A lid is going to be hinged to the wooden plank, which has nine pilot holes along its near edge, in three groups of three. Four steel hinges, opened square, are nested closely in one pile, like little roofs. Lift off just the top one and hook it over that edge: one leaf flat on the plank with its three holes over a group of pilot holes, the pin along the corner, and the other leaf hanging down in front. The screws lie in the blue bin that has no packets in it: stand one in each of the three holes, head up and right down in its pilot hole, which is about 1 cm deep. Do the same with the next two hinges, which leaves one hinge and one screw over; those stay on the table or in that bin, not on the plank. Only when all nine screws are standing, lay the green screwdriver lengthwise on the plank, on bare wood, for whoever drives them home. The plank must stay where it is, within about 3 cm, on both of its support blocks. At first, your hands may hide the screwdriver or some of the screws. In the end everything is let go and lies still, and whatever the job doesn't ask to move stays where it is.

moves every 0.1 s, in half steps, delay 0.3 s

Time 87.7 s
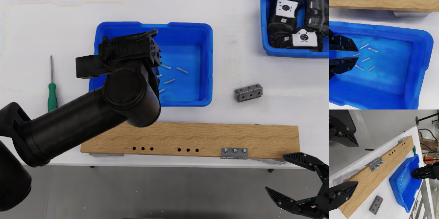C573 R554690271431557545554500584080e633586208 L486692332512598518488483598013e428628264

L488512516493480505500
L494520509489476506500
L496518509489478506500
L494514507493484505500
L497514503497488505500
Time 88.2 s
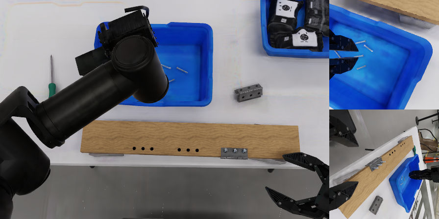C573 R554690271431557545554500584080e633586208 L483697336508599507465497594013e437624270

L500516502497490505500e522486511
L500514502497492505500e522484513
L495510505499492506500
L500510500497494503500
L500504498
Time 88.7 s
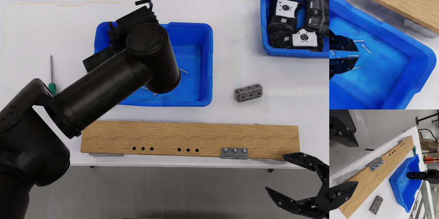C573 R554690271431557545554500584080e633586208 L483701337504600502454500589013e445622273

hold
hold
hold
R501480504497504497500
R502458509493510496500
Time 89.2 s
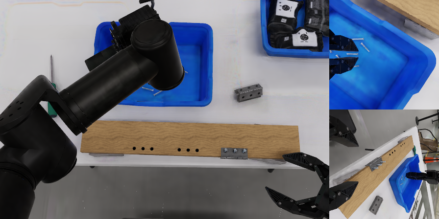C573 R554690271431557545554500584080e633585209 L482702337501600501451500587013e448621274

R496454526489520494500
R495464542485526493500
R488470557487526495500
R489478569489528494500
R484486572489528495500
R482488574490528498500
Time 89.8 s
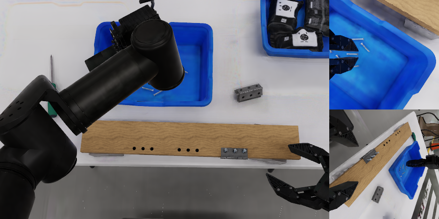C573 R555683278443565550568505573080e634576215 L482702337501600501451500587013e448621274

R483490578490528498500
R485494579490526498500
R484494584491524496500
R488502583487522493500
R484506581485518493500
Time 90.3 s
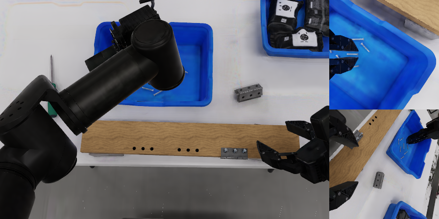C573 R553683293460575552585508552080e632591212 L482702337501600501451500587013e448621274

R485512579484516490500
R484518572484514490500
R484518564486512491500
R489514543489508494500
R489514530491506494500
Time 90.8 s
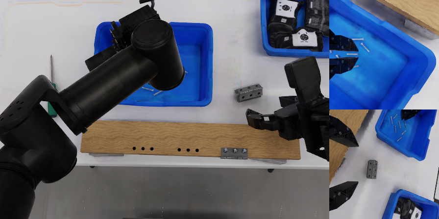C573 R552688311477586546594506535080e619618223 L482702337501600501451500587013e448621274

R496520526490506492500
R491520523491506494500
R494514519493504494500
R494512511495502497500
R494510509
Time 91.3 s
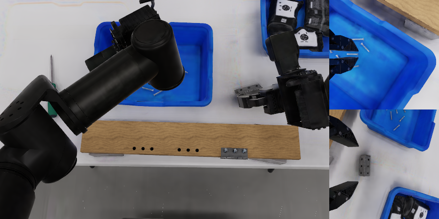C573 R551692320487592538596502527080e607625237 L482702337501600501451500587013e448621274

R497512505497502497500
R497514505
R494514507496500499500
R497512505
R497504503
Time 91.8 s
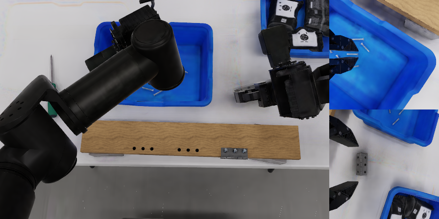C573 R550696323491593535597500524080e603626242 L482702337501600501451500587013e448621274

hold
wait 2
R497512503
R499522506
R499522504
R499514504
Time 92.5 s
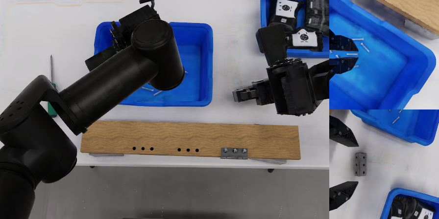C573 R550698324491594534597500524080e601626243 L482702337501600501451500587013e448621274

R497512505
R499512506
R499512506
R499512506
R497510505
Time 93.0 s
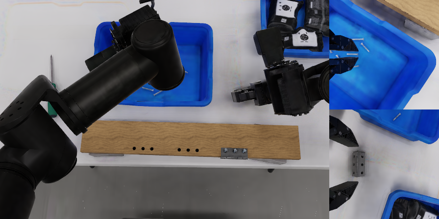C573 R550702325491594533597500524080e600627244 L482702337501600501451500587013e448621274

R498506502500502500492
R498502502500502500492
R498500500500500500484
R498500500500500500484
R500500500500500500484
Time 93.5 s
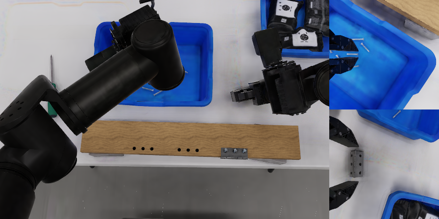C573 R550704326492594533597500524077e599627244 L482702337501600501451500587013e448621274

R500500500500500500486
R500500500500500500487
R500500500500500500492
R500500500500500500492
R500500500500500500492
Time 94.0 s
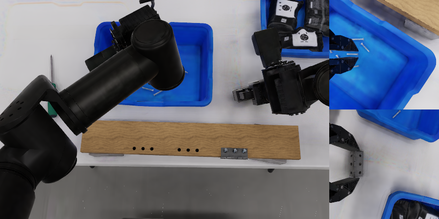C573 R550704326492594533597500524064e599627244 L482702337501600501451500587013e448621274

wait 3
R499488496
R499476494504500501490
R498458489515502499490
R500450484521504496490
R483454466527502498490
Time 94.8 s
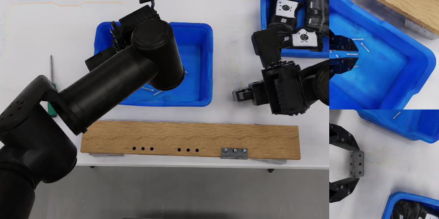C573 R549703325492594534597500524064e600628243 L482702337501600501451500587013e448621274

R475460458534504495490
R465472445532506495490
R458478440528506496490
R454484437523506499490
R452486438520506502490
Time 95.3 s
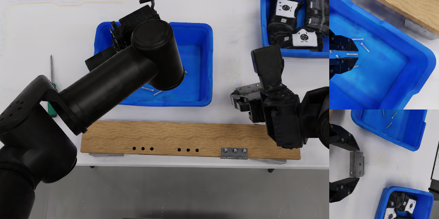C573 R546691320497583556598491519064e605630230 L482702337501600501451500587013e448621274

R450490440517508506490
R447490441516508510490
R443494442516506512490
R443496444514502511490e474516441
R440500446512498511490
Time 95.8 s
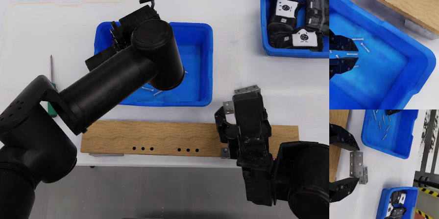C573 R536685308502569573599488508064e603635214 L482702337501600501451500587013e448621274

R442500448514494511490
R444502447513490507490
R447508441511488505490
R456510439510490502490
R461514434506492499490
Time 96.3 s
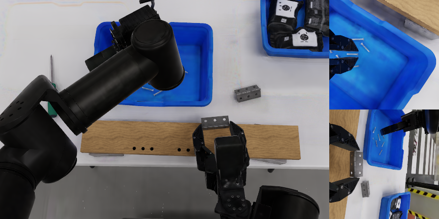C573 R522683296496557582600496508064e598638201 L482702337501600501451500587013e448621274

R468516433504498499490
R470514432502502498490
R471524438500508500490
R476528452500510502490e456510458
R481526463500510500490e463508465
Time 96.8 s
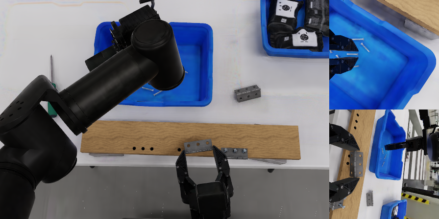C573 R512685282491549587599496512064e596638194 L482702337501600501451500587013e448621274

R488526481500510502490
R490524498499510504490
R495522505500510502490
R497518505502510502490
R499514504502506502490
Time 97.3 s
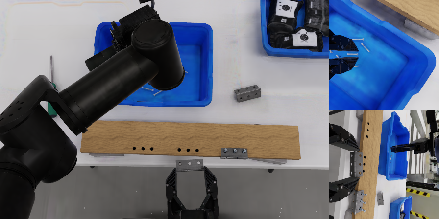C573 R507690273498549587600497504064e587640187 L482702337501600501451500587013e448621274

R501510506500504502490
R501506513500504502490
R499506516502506502490
R501504515
R502502509
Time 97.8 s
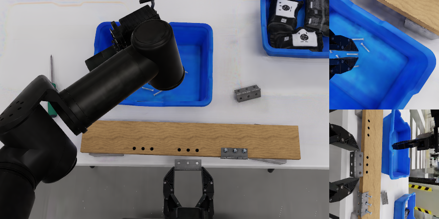C573 R506694274502549587600499498064e582642186 L482702337501600501451500587013e448621274

R503500507
R501500504
R501498504
hold
hold
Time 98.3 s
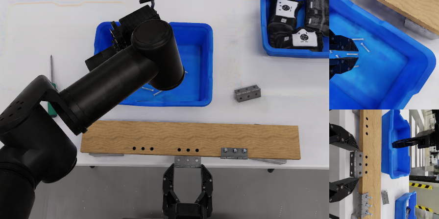C573 R506695276504549587600500496064e581643187 L482702337501600501451500587013e448621274

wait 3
R500500510498500502490
R500502518496500501490
R502500521496502499490
R499500512
R500500510
R502504511
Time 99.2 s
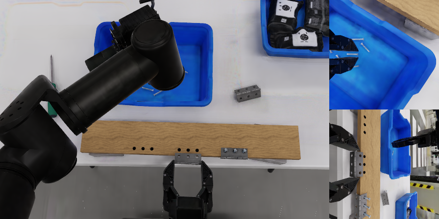C573 R507696279504550586600500496064e580643188 L482702337501600501451500587013e448621274

R502504511
R500506508
R501506506
R501504506
R501504504
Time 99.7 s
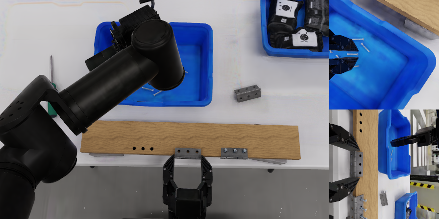C573 R507696281504550586600500495064e579644189 L482702337501600501451500587013e448621274

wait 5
R502502500
hold
hold
hold
hold
R502500498498500500518
R502500498498500500518
R500498500500500500514
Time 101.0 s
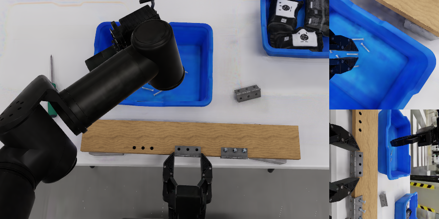C573 R507696283504550586600500495064e579644190 L482702337501600501451500587013e448621274

R498498500500498500505
hold
hold
hold
R498494491
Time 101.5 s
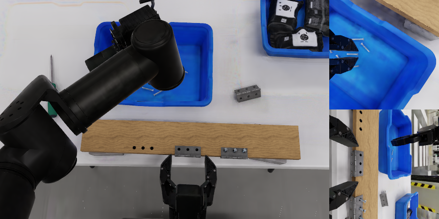C573 R507697283504551586600499495080e580644190 L482702337501600501451500587013e448621274

R498490481502498502500
R502486472503486503500
R506484464503476503500
R514484472506470501500
R517486477506466501500
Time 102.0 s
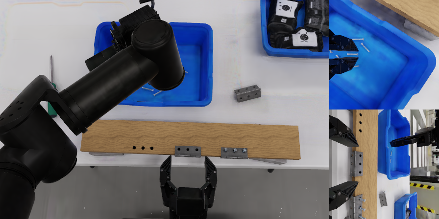C573 R507695281502550586600501498080e582643190 L482702337501600501451500587013e448621274

R526488485506464499500
R529486490506464499500
R532488493504464499500
R532490493502464498500
R535488498502464498500
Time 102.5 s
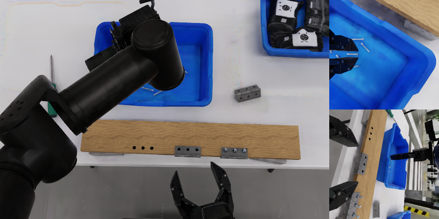C573 R510691275475546585596502527080e602633192 L482702337501600501451500587013e448621274

R537488500503466497500
R538490502501466496500e552436524
R534490501499466496500
R526494504501482496500
R520496504500484498500
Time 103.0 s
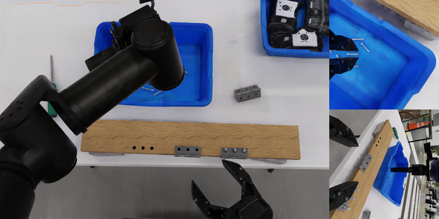C573 R517689272448545573582501557080e619618200 L482702337501600501451500587013e448621274

R514496501498478498500
R525498508499480496500
R517498508500488498500
R515500505501488496500
R514500503498482498500
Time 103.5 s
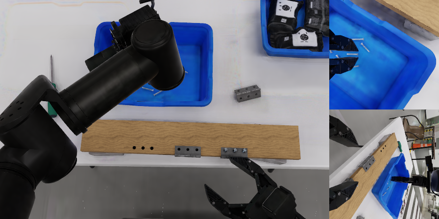C573 R522688272435547559568501574080e626608204 L482702337501600501451500587013e448621274

R519500506499482496500
R519500508501486496500
R511500506500492498500
R507500506
R503500505
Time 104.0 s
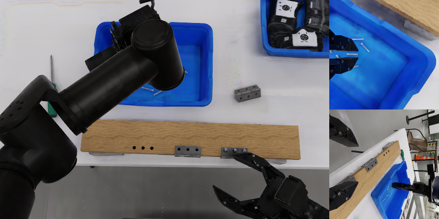C573 R525688272428549549556500583080e629603207 L482702337501600501451500587013e448621274

hold
hold
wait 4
L502506500
L503512503
L502512500
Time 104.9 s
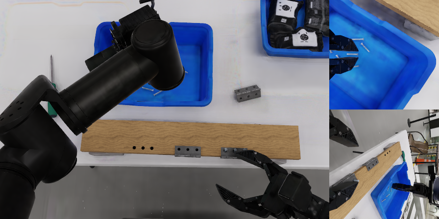C573 R526688273427550547554500584080e629602208 L482702337501600501451500587013e448621274

L500512498
L502514498
L502512498500502500500
L502512498
L502514500
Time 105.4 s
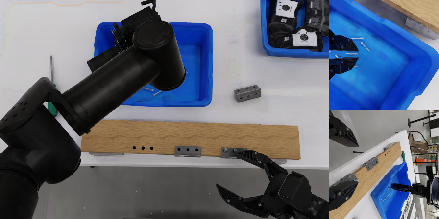C573 R526688273427550547554500584080e629602208 L483704337501600501451500587013e450621274

L502512498
L500510498
L500510498
L500510498
L500508498
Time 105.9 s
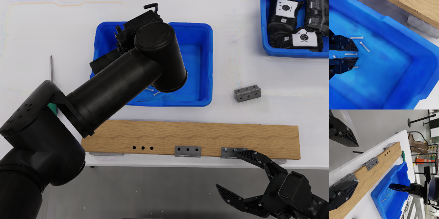C573 R526688273427550547554500584080e629602208 L483707338501600501452500588013e451622273

L500506498
L500506498
L500506500
L500506500
L500504498
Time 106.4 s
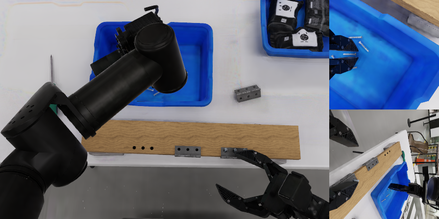C573 R526688273427550547554500584080e629602208 L483709337501600501452500588013e452622273

L500504498
L500506498
L500506498
L500500500
hold
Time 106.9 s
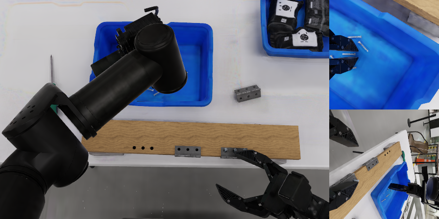C573 R526688273427550547554500584080e629602208 L483709338501600501452500588013e453622273

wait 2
L500500500500500500495
L500500500500500500495
L500500500500500500495
L500500500500500500495
L500500500500500500495
hold
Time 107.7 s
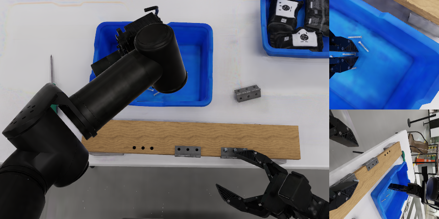C573 R526688273427550547554500584080e629602208 L484709338501600501452500588008e453622273

hold
hold
hold
L500500500500500500506
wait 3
L500482502505510497500
L500464502511520494500
L500460500517528496500
L508464493521532498500
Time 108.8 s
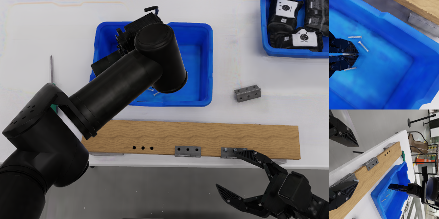C573 R526688273427550547554500584080e629602208 L484709338502600501453500588003e451622272

L508480493513520499500
L506496493504506499500
hold
hold
L496500501
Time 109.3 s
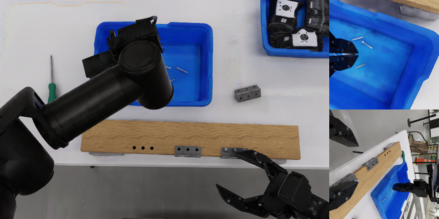C573 R526688273427550547554500584080e629602208 L484701337506599513471489595003e437625270

L496500501
hold
hold
L503488497510512502500
L506474493521524505500
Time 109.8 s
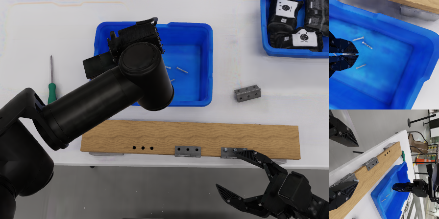C573 R526688273427550547554500584080e629602208 L484701337506599513471489595003e436625269

L510472484525528506500
L513474480528528504500
L513474478527526506500
L513476476527526508500
L515476477527526508500e470516469
L512478474527524508500e471518465
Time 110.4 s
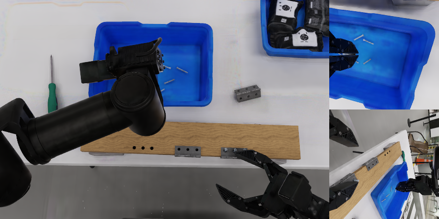C573 R526688273427550547554500584080e629602208 L485695336505594533490468594003e427627265

L514484466527522508500
L513482470528524510500
L513486468526522510500
L513486470528522510500e481516467
L514490466528522512500e484520460
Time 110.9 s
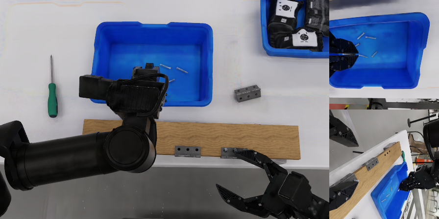C573 R526688273427550547554500584080e629602208 L487688331507582556513443581003e419630258

L512496462526520512500
L512494462528518512500
L512494464530518513500
L512498464530518513500
L508498463528518514500e489518455
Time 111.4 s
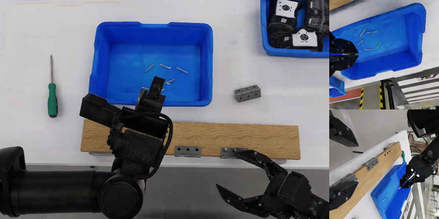C573 R526688273427550547554500584080e629602208 L490682325512564576533425558003e414633250

L511498461528518514500e490520451
L509500461528516514500
L511498461530516515500
L510498463529516517500
L510498463529516517500
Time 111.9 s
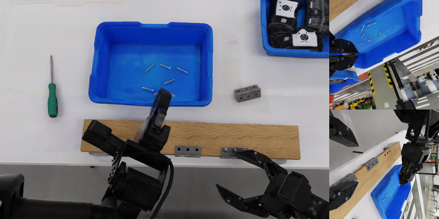C573 R526688273427550547554500584080e629602208 L494678316520541589549417528003e412636242

L512498464529518517500e495510468
L514500462527518518500e493508468
L510500465527516518500
L511496468527518518500
L512500466524520520500
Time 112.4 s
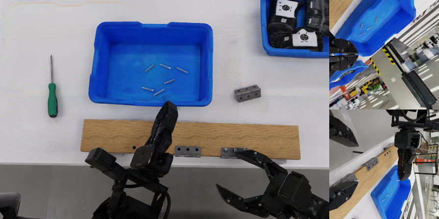C573 R526688273427550547554500584080e629602208 L498675307530518593562421495003e411638236

L514500466524520522500
L513500468526520522500
L513502470524520522500
L513504470523520524500
L514502472523520524500
